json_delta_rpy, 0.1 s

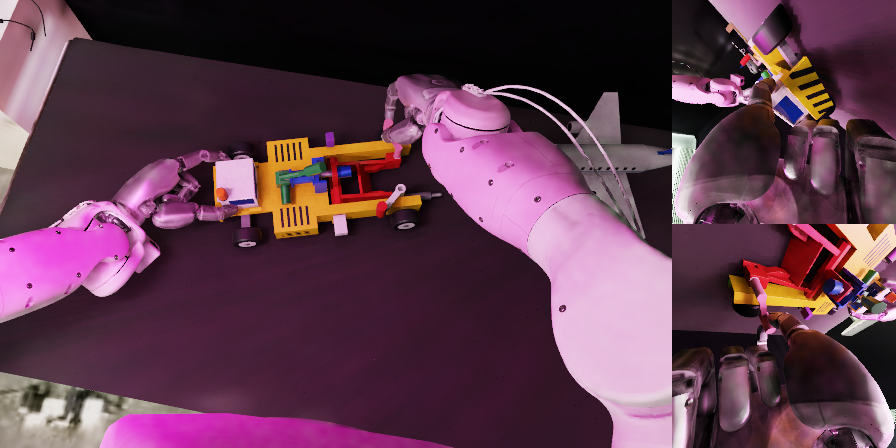R 621 -18 76, -2 33 -95, -99 9 5, 11, tips -43 -87 195, -42 -105 195, -26 -78 97, -6 -81 91, 13 -87 80. L 479 217 56, 21 -79 -57, 94 33 -12, 64, tips -57 62 196, -60 141 196, -28 80 95, -8 83 91, 11 89 80. Camera 220 2 802, 30 5 -95, 16 -99 0

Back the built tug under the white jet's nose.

{"right": {"position": {"x": 0.1, "y": -0.1, "z": 3.0}, "grip": 0.00}, "left": {"grip": 0.23}}
